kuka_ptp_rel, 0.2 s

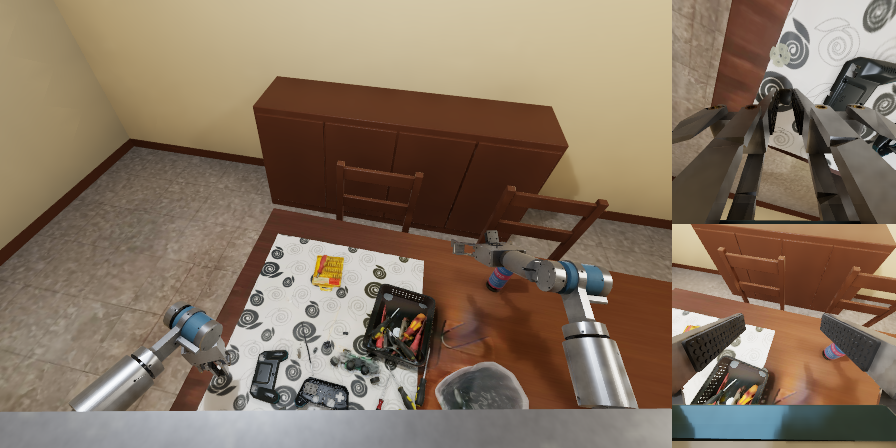R joints 112 -76 -87 -77 17 52 -8, 636 -396 304, 75 0 -66, 1 -100 1, 93. L joints -90 -88 121 -80 -1 79 -44, 351 323 66, 0 1 -100, 24 -97 -1, 17. Torso joints 359. Base. Camera 54 -1 1040, 66 -1 -75, 0 -100 0

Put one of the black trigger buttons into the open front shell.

R: GRIP(93.4)
L: PTP_REL {A1 0.89, A2 -1.71, A3 2.13, A4 -6.51, A5 1.89, A6 6.60, A7 -2.38}
L: GRIP(0.0)
